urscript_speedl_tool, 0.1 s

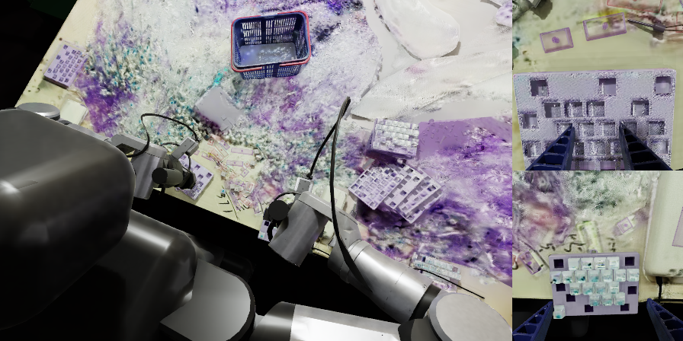R 94 810 45, 5 98 16, 95 0 -30, 86. L -221 904 189, 13 97 18, 82 0 -57, 41. Camera 925, 0 98 22, 100 0 0

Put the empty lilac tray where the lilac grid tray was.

speedl(in_tool([0.000, 0.000, 0.000, 0.00, 0.00, 0.00]), a=5) # right
rq_move(43) # right
speedl(in_tool([-0.004, -0.004, 0.002, -0.03, 0.00, -0.02]), a=5) # left
rq_move(123) # left
